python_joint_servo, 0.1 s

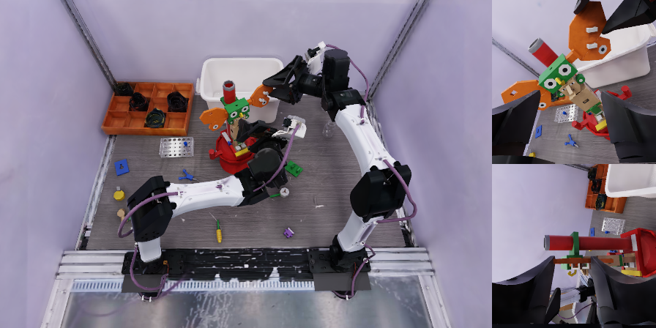R joints 10 101 100 -18 -44 59, 437 -74 365, 53 82 -22, 14 -34 -93, 51. L joints -69 105 80 43 -76 54, 315 -26 334, 99 14 7, 16 -80 -58, 86. Camera -171 7 968, 49 -1 -87, -1 -100 0
right.servo_j([0.182, 1.756, 1.742, -0.319, -0.774, 1.030])
right.gripper.move(0.051)
left.servo_j([-1.204, 1.829, 1.388, 0.757, -1.333, 0.942])
left.gripper.move(0.086)

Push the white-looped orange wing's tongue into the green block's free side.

right.servo_j([0.195, 1.748, 1.729, -0.306, -0.765, 1.037])
right.gripper.move(0.036)
